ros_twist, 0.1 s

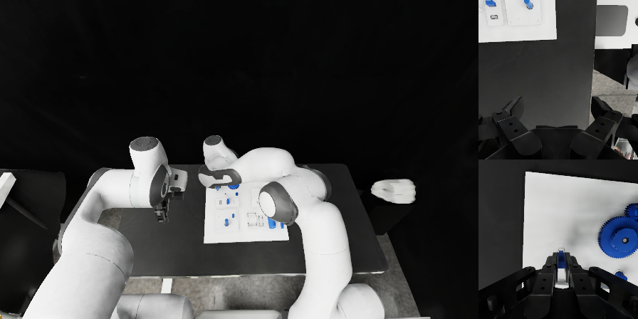R 606 95 51, 1 -1 -100, 13 -99 1, 9. L 331 247 307, -2 1 -100, -100 1 2, 85. Camera -111 21 1093, 65 -3 -76, -2 -100 2

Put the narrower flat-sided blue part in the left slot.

right_twist: {linear: {x: -0.111, y: -0.023, z: 0.048}, angular: {x: -0.38, y: 0.17, z: -0.17}}
right_gripper: {position: 0.000}
left_twist: {linear: {x: 0.000, y: 0.000, z: 0.000}, angular: {x: 0.00, y: 0.00, z: 0.00}}
left_gripper: {position: 0.085}
